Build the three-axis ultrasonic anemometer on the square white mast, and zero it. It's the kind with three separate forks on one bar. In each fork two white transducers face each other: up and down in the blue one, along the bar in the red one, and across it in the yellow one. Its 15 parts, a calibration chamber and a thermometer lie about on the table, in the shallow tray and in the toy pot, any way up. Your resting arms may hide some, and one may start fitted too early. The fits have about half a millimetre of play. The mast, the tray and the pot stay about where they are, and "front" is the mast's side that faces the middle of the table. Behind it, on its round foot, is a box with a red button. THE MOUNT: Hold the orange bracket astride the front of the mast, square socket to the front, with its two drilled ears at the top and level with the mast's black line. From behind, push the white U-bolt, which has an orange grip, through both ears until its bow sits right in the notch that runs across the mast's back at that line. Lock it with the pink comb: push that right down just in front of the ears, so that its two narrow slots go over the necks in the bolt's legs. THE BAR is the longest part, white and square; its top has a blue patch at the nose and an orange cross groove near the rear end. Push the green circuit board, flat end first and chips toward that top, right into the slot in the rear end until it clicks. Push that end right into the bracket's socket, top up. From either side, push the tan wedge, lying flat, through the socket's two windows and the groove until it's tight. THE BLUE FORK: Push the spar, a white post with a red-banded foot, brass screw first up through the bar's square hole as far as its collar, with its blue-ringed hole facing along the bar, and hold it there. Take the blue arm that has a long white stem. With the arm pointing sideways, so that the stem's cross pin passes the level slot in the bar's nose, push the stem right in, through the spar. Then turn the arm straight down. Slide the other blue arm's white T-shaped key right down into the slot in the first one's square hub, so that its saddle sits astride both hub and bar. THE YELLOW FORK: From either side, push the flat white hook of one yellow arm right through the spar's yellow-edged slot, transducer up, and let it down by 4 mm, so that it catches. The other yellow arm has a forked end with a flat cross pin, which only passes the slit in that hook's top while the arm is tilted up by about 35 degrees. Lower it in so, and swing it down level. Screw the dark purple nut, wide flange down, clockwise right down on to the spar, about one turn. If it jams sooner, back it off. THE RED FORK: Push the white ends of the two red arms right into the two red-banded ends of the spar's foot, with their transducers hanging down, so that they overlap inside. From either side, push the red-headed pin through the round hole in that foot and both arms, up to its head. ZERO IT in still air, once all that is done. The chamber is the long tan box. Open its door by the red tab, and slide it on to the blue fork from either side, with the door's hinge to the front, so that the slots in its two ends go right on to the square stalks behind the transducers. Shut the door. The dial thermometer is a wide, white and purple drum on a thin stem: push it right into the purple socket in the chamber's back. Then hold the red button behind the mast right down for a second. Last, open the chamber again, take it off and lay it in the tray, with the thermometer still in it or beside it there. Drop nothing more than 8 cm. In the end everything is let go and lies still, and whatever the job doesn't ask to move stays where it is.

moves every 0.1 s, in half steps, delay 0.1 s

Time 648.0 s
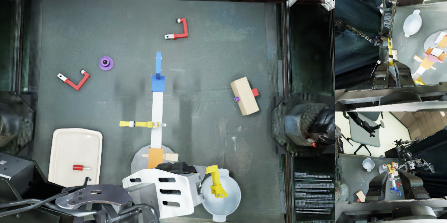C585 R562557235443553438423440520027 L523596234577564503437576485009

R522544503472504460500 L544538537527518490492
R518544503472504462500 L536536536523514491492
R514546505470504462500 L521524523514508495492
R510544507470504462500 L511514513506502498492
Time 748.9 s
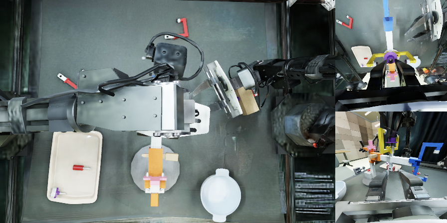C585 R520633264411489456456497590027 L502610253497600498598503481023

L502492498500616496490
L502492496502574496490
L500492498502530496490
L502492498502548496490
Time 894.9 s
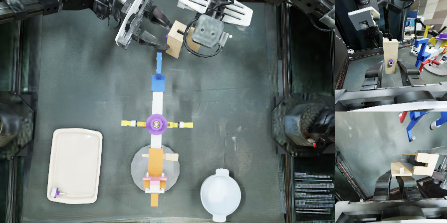C585 R529629308491596474406500533007 L512629306588502453453499412037

R497498514498460500493
R495498514498460502493
R493498512500458502493
R494498508500474500493
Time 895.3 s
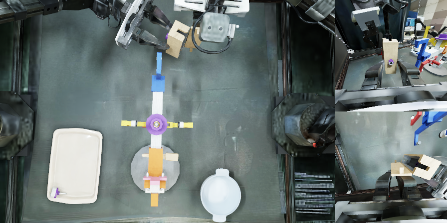C585 R529629310498596472400500507007 L512629306588502453453498412037

R496498504500490500493
hold
hold
hold
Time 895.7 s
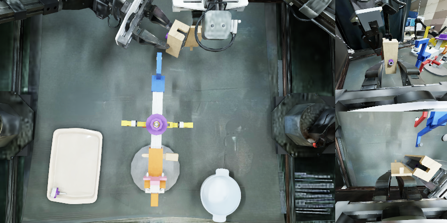C585 R528629311500596472400500499007 L512629306588502453453498412037

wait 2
R498500498
R500500500500500500521
R500500500500500500521
R500500500500500500516
L498504498
R500496498 L498504500
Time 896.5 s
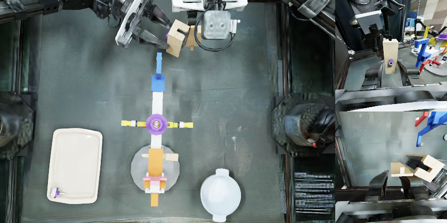C585 R528630311501596472400501499026 L512629306588501453453500412037

R500496500
hold
R500496498 L498504498
L498504500
R500496500
R500496498
hold
R500494498
hold
R500496498
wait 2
R500496498
hold
R500496498
hold
R500496500
R500496498
R500496498
R500480502
R500462508
R499452514
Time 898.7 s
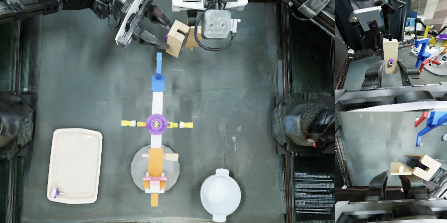C585 R528628312501596472400501498027 L512629306588502453453499412037

R501450518
R503464514
R505482510
R507494510
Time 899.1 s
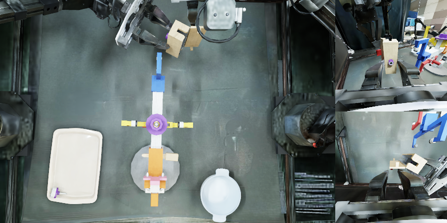C585 R527622312501596472400500496027 L512629306588502453453499412037

R506496508
R507496510
R507498510
R507496510
R506496508
R506496508
R507498510
R507496510
R507496510
R507496510
R507498510
R490494505500492500500 L485500513498496500490
R476492499500480502500 L471502526496490502490
R463490492500470502500 L451500545494484502490
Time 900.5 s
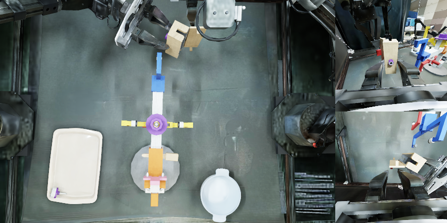C585 R526621313502596472400500494027 L511629306589502454454498411037

R457492484500466502500 L437498558494478502490
R465492480500472500500 L445498553494480502490
R466494472500472500500 L434498568494472500490
R464494464498468500500 L422496579492466500490
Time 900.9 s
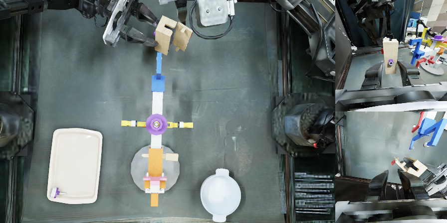C585 R521621313506596473402500478027 L504629310592502460460494409037

R464494466500468502500 L418498567492468500490
R479494483500482502500 L450500533496480500490
R485494491500486500500 L449500519496480498490
R483494491500482500500 L439500514496474498490
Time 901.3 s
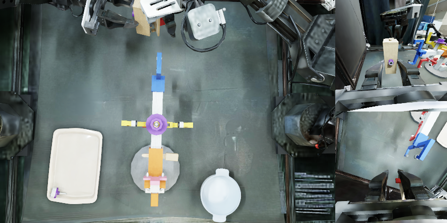C585 R515621307510596474408499462027 L492628320597500476476491403037

R483494489500482500500 L435500520494472498490
R492494492502488500500 L426500510496466498490
R498492498 L425504492496462498490
R502492504 L449506489498472498490
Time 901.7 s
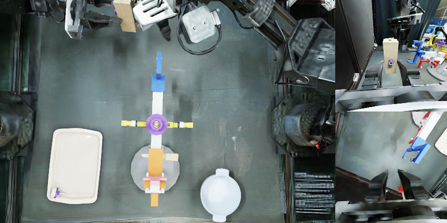C585 R512621305512596474411499454027 L480626321600498494493489401037

R504494506 L470514468500478502490
R504494504 L481522445502478504490
R504494506 L489522441502482506490
R504496504 L512526431502494506490
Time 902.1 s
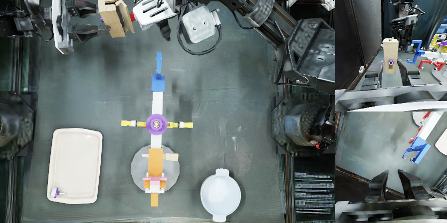C585 R512621305512596475412499453027 L474626316600498509509491401037

R504494504 L528526432502504508490
R504494504 L540530424502510508490
R504494504 L548528425504514508490
R504494504 L548524435504516506490
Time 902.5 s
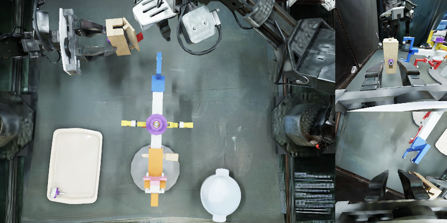C585 R512621305512596475412499453027 L478628304600500508508495400037

R504494506 L545524445502514506490
R504494504 L532520468502510506490
R504494504 L531522476500508506490
R504494504 L529522480500508504490
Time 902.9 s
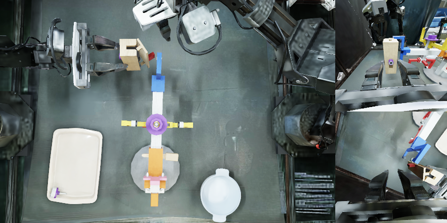C585 R512621305512596475412499453027 L485629295600501501501497400037

R504494504 L531520478500510504490
R504494504 L527520480500508504490
R504494504 L521520487500506504490
R504494504 L520520493
